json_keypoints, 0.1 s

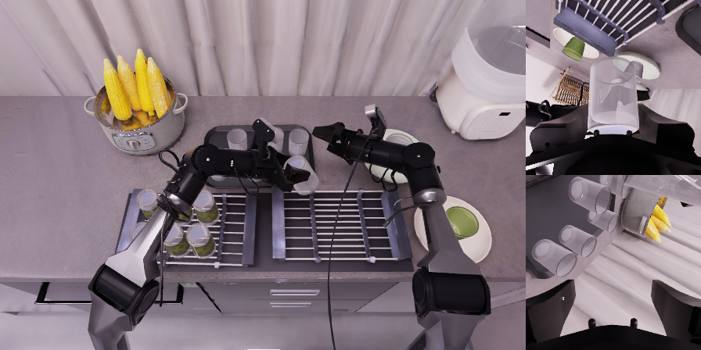R 494 -160 214, 56 72 -40, -9 53 84, 83. L 395 -81 242, 22 -85 -48, 83 42 -37, 55. Camera 10 -11 859, 51 1 -86, -1 -100 -1
{"right": {"points": [426.6, -246.6, 262.5, 498.5, -187.1, 171.3, 489.4, -132.3, 257.5]}, "left": {"points": [368.2, 20.5, 300.1, 425.8, -65.4, 228.6, 363.4, -97.3, 256.3]}}

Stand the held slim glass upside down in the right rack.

{"right": {"points": [445.0, -242.8, 246.1, 525.1, -192.1, 156.2, 499.8, -125.2, 231.0]}, "left": {"points": [364.7, 13.9, 306.3, 422.0, -70.8, 236.5, 368.6, -96.2, 249.8]}}
